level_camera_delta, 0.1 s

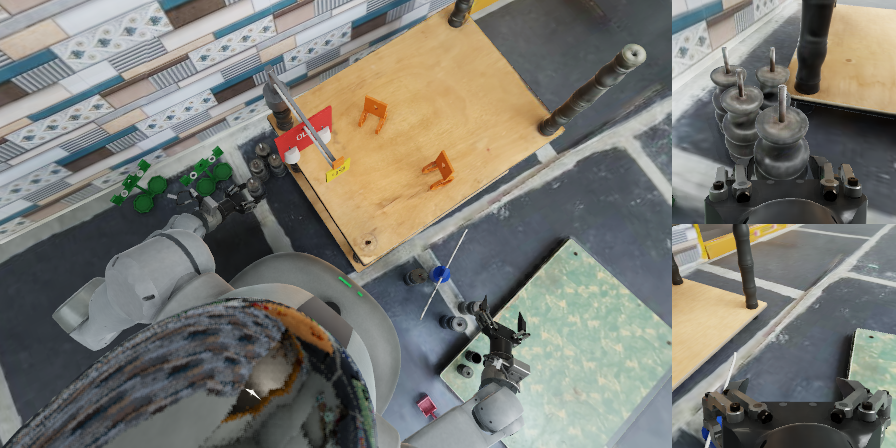R 450 1018 0, 36 57 74, 89 2 -45, 97. L -269 1200 382, 53 59 61, 76 -2 -65, 59. Camera 1257, 0 98 21, 100 0 0

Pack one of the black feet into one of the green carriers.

L497460498493488499459
